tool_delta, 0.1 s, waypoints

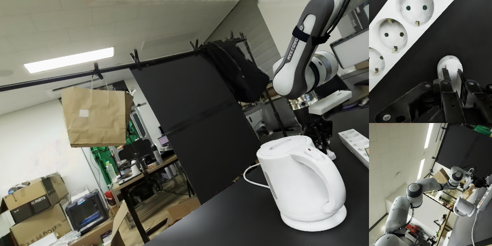R 400 290 627, 1 100 0, -98 1 -21, 14. Camera 326, 0 0 100, 91 42 0

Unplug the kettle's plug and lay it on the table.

R499502499498500499486
